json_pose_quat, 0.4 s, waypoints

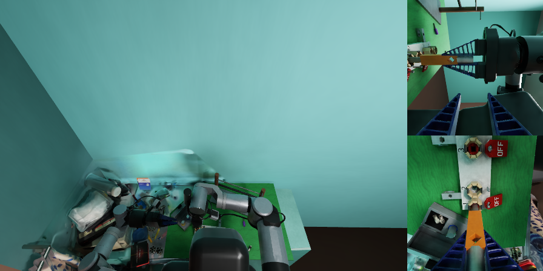R 339 66 198, 0 1 -100, -100 9 0, 22. L 320 172 259, 0 -100 0, 0 0 100, 40. Camera -65 0 1267, 71 3 -71, 2 -100 -2
{"right": {"position": [0.339, 0.066, 0.198], "rotation": [0.005, -0.673, 0.739, 0.004], "gripper": 0.022}, "left": {"position": [0.320, 0.172, 0.259], "rotation": [0.706, 0.708, 0.002, 0.000], "gripper": 0.040}}

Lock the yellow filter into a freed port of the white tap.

{"right": {"position": [0.338, 0.066, 0.197], "rotation": [0.004, -0.862, 0.507, 0.003], "gripper": 0.000}, "left": {"rotation": [0.706, 0.708, 0.002, 0.001]}}
